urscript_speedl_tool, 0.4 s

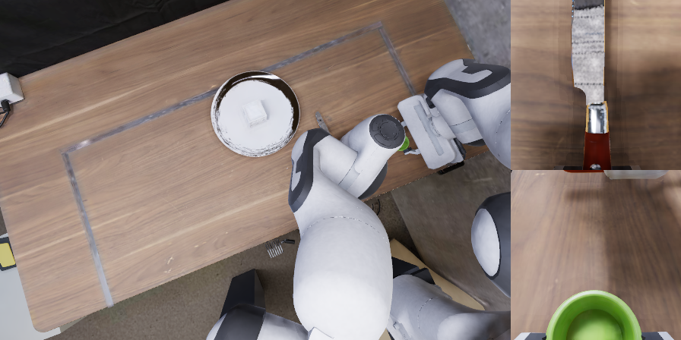R 420 783 182, -46 87 -20, -39 1 92, 48. L 244 786 133, 1 100 -1, 92 0 39, 15. Camera 817, 0 99 12, 100 0 0

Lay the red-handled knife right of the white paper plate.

speedl(in_tool([0.000, 0.000, 0.000, 0.00, 0.00, 0.00]), a=5) # right
rq_move(113) # right
speedl(in_tool([0.001, 0.003, 0.029, 0.00, 0.00, 0.00]), a=5) # left
rq_move(219) # left
